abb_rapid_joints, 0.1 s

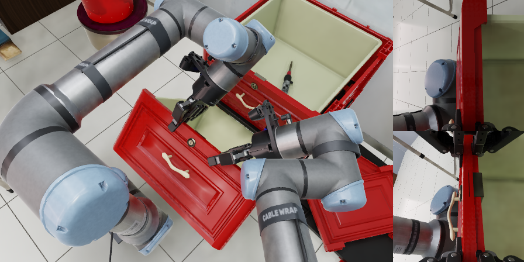R joints -45 -79 -117 -72 146 -30, 222 80 433, -57 60 -55, 71 4 -70, 15. L joints -86 -81 -99 -135 105 -89, 219 221 433, -70 21 -69, 71 3 -71, 14. Camera -36 -115 1119, 36 36 -86, 71 -71 0
T_ROB_R: MoveAbsJ [-44.9,-79.4,-116.5,-71.9,146.3,-30.4], vmax, fine, tool0;
T_ROB_R: g_MoveTo 14.5;
T_ROB_L: MoveAbsJ [-86.1,-81.1,-98.7,-134.9,104.8,-89.0], vmax, fine, tool0;
T_ROB_L: g_MoveTo 14.5;

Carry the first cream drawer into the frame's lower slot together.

T_ROB_R: MoveAbsJ [-44.1,-79.3,-119.3,-66.1,144.0,-29.3], vmax, fine, tool0;
T_ROB_R: g_MoveTo 0.4;
T_ROB_L: MoveAbsJ [-85.8,-79.0,-102.4,-129.9,104.8,-88.7], vmax, fine, tool0;
T_ROB_L: g_MoveTo 0.0;
